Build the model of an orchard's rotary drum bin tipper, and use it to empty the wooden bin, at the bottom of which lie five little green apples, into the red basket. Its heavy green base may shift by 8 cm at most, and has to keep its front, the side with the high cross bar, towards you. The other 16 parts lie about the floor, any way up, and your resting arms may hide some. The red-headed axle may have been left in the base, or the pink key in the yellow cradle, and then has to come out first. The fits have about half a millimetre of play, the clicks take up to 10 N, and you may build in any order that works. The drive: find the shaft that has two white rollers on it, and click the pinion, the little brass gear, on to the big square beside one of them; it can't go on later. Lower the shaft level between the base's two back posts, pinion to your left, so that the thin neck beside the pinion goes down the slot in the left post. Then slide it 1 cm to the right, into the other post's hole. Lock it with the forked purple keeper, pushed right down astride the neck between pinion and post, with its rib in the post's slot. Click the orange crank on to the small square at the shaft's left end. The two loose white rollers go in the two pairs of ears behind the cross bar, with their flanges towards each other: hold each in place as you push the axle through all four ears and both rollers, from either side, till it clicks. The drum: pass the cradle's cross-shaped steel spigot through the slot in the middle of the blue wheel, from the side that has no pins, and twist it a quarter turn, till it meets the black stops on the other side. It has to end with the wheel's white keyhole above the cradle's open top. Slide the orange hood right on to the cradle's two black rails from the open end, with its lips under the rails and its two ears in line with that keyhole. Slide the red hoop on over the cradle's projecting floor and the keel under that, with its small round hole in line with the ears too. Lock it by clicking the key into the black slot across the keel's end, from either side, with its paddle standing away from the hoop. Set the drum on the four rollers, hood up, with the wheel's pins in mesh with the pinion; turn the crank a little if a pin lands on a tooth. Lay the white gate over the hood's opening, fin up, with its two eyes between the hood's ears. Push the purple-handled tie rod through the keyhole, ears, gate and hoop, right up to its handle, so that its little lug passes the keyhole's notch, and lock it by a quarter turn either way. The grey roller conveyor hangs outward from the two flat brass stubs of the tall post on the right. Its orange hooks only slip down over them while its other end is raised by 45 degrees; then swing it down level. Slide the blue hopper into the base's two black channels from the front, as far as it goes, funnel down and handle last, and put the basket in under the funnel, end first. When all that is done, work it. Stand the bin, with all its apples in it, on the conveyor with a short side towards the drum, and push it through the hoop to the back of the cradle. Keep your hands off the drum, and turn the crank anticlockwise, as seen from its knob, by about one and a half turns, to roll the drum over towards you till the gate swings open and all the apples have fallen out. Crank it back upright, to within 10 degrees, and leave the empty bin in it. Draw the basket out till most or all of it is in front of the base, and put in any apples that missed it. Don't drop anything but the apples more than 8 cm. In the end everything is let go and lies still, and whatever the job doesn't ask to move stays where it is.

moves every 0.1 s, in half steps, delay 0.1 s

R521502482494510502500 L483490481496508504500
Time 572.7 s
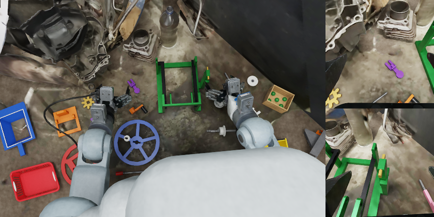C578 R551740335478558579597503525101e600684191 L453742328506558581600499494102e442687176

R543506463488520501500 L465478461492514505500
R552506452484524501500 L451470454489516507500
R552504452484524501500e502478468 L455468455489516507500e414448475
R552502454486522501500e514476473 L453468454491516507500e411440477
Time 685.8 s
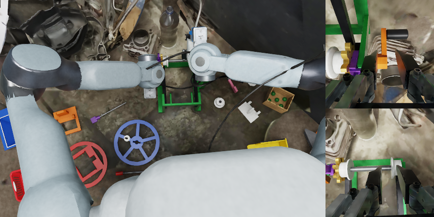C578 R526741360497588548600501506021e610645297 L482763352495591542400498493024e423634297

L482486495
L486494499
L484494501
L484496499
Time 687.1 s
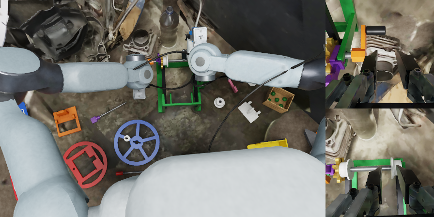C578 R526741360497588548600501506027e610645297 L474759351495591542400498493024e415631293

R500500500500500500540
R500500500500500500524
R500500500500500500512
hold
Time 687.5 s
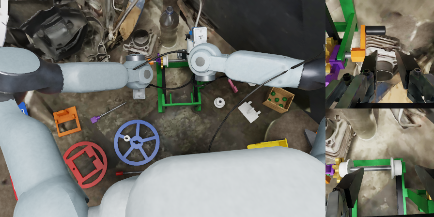C578 R526741360497588548600501506073e610645297 L474759351495591542400498493024e415631293

hold
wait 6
R502498504e502500498
R505494514506500502500e509502493
R510490529512500505500e519504485
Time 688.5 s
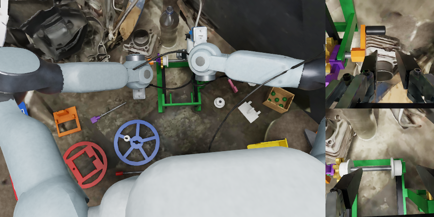C578 R526741360496588548600501506075e610645297 L474759351495591542400498493024e415631293

R517484537516498507500e528506476
R523474546521496510500e536506469
R532466553525496510500e543506461
R538458555527494510500e547506457
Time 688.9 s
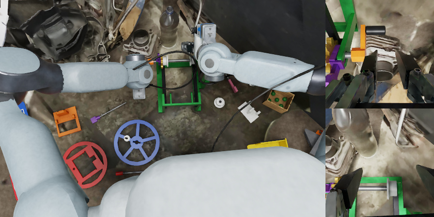C578 R530735370491579560599505509075e617646292 L474759351495591542400498493024e415631293

R544448557531492508500e550502452
R552438554536490505500e552500446
R553432544538486501500e553496440
R556426534536482497500e553490438
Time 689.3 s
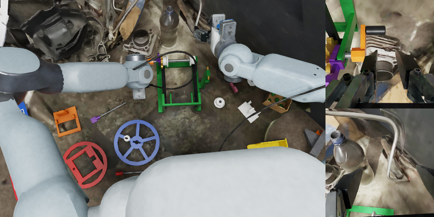C578 R538725382483564575598506517075e625647283 L474759351495591542400498493024e415631293

R556424522537478493500e553484434
R553422510537474487500e551478434
R549432494534472480500e547474433
R541438483530470478500e543470435
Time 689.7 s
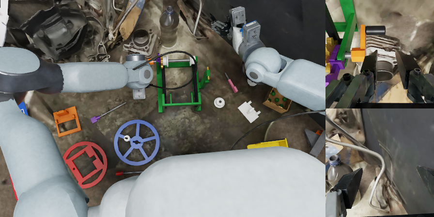C578 R550707387471540587593489536075e638642268 L474759351495591542400498493024e415631293

R536448473526468474500e539466439
R533460462522468470500e534462442
R528472454519468467500e530462446
R524484452517468467500e524462452
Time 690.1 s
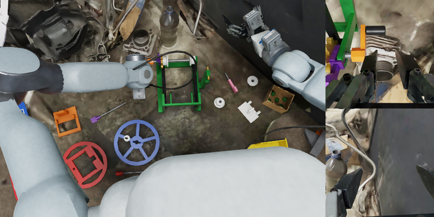C578 R557697381457531585577463552075e645635256 L474759351495591542400498493024e415631293

R522494451512472469500e519462457
R522504453508476471500e515464463
R519506457506478472500e512468471
R517508465504482476500e510474477
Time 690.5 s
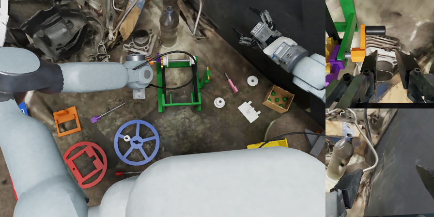C578 R562696371448535578553442562075e649628248 L474759351495591542400498493024e415631293

R512506475501486484500e505480482
R505504484501492492500e503488490
R502502494e500496496
hold
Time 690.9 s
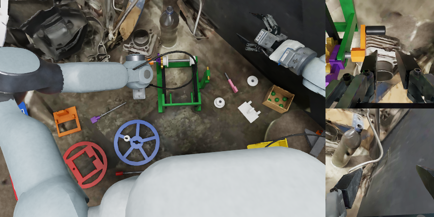C578 R565697367446540574542436565075e650624244 L474759351495591542400498493024e415631293

hold
hold
hold
R498502498500498498500e500500500
R492514493498496496500e500504504
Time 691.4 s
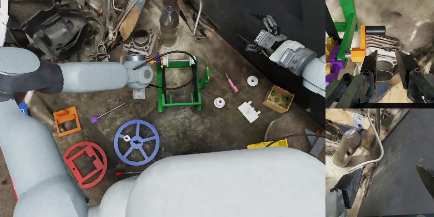C578 R565697366446540574541436565075e650624244 L474759351495591542400498493024e415631293

R487530489497492492500e497512508
R481546485495486486500e495520512
R481562481494484479500e493526514
R482576477494482475500e491532515
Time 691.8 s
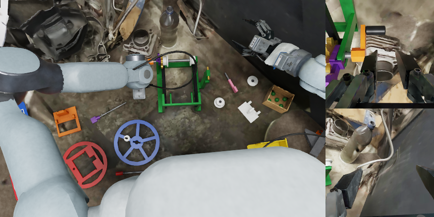C578 R561704363444546568530434569075e650627246 L474759351495591542400498493024e415631293

R484588471492480473500e489536517
R490598469492478469500e487540519
R498606468493478465500e484544521
R506612468491480461500e482548521
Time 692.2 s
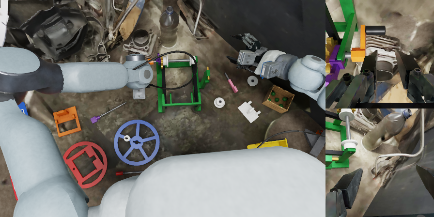C578 R557723357445561557504434575075e647635249 L474759351495591542400498493024e415631293

R514616469489480459500e478552520
R524614472491482457500e474554520
R538612475491484455500e473554518
R544608477492486453500e471556518
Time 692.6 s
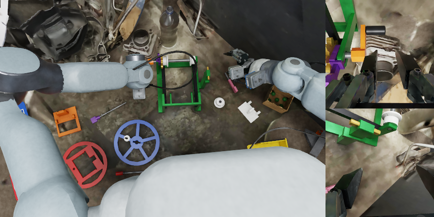C578 R560743351457578546475441577075e643644253 L474759351495591542400498493024e415631293

R551598484494490451500e467558516
R557588486493492453500e465558513
R559576490495496454500e463556511
R565564495497498454500e461554509
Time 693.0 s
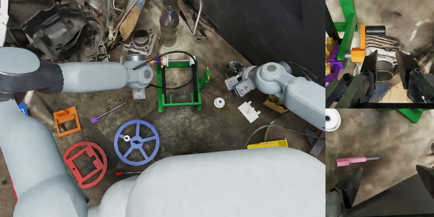C578 R572765347488591539447461575075e636657257 L474759351495591542400498493024e415631293

R557552494497500456500e459554507
R559540494499504458500e460550505
R550528496501506460500e460548503
R548520496503508462500e460546501
